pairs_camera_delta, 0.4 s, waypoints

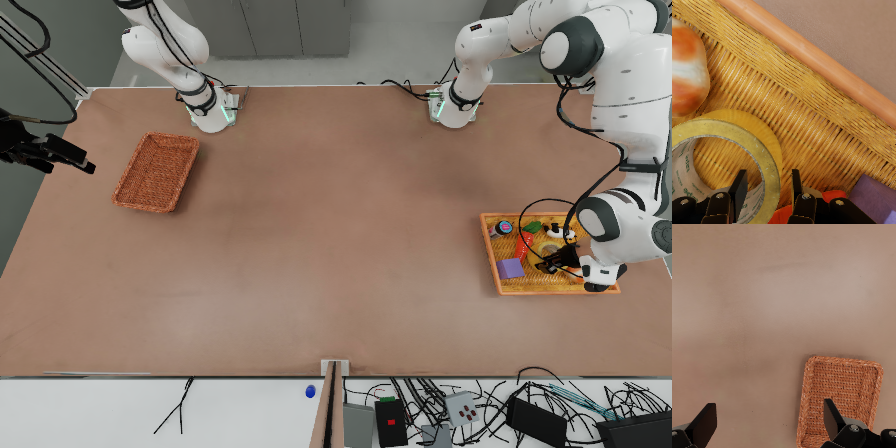R -543 -111 537, 4 30 95, -100 -3 5, 89. L 703 132 882, 1 31 95, -82 54 -17, 40. Camera 938, -1 -33 -94

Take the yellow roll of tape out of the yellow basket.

L: position x=+3 y=+8 z=+4 rotation rx=-1.2 ry=+0.2 rz=+0.4 grip=-12
